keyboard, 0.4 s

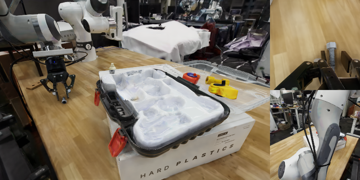R -306 312 489, 29 76 -59, -88 -3 -47, 30. Camera 330, 0 50 87, 100 0 0

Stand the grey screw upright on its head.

> d1
